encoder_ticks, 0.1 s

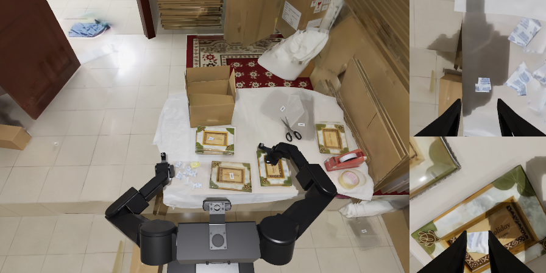R joints -57 48 69 -61 -58 44 57, 507 -345 87, 14 19 -97, 83 -55 1, 25. L joints 33 -38 -52 98 47 51 -78, 437 256 66, 24 3 -97, 12 -99 -1, 42. Camera -151 50 1344, 55 -1 -83, -2 -100 0
1396,2592,2831,1359,1383,2544,2694,25,2426,1612,1451,3163,2580,2632,1161,42

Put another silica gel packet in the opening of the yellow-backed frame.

1405,2598,2836,1399,1393,2565,2677,22,2431,1637,1436,3144,2562,2658,1161,43
